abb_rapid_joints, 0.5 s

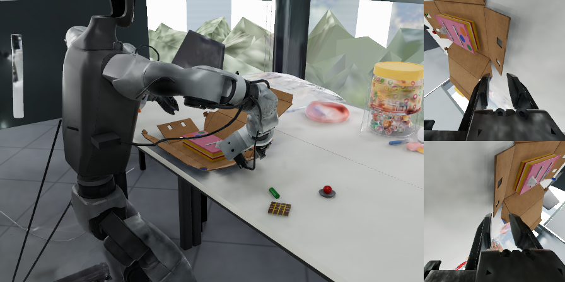R joints -57 -90 66 6 -60 -45 -20, 277 -206 67, 38 58 -72, -4 79 62, 29. L joints -52 94 -64 -7 50 -37 6, 270 172 71, 41 -57 -72, 2 79 -61, 29. Camera -351 -951 479, 52 77 -37, 83 -56 -1
T_ROB_R: MoveAbsJ [-57.1,-90.4,65.8,6.4,-60.0,-45.0,-19.9], vmax, fine, tool0;
T_ROB_R: g_MoveTo 28.9;
T_ROB_L: MoveAbsJ [-52.3,93.9,-63.8,-7.5,50.0,-36.7,5.7], vmax, fine, tool0;
T_ROB_L: g_MoveTo 28.7;

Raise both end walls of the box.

T_ROB_R: MoveAbsJ [-56.5,-86.3,66.3,15.6,-64.8,-51.4,-28.6], vmax, fine, tool0;
T_ROB_R: g_MoveTo 29.8;
T_ROB_L: MoveAbsJ [-51.8,90.5,-65.1,0.3,51.7,-42.8,12.5], vmax, fine, tool0;
T_ROB_L: g_MoveTo 30.1;
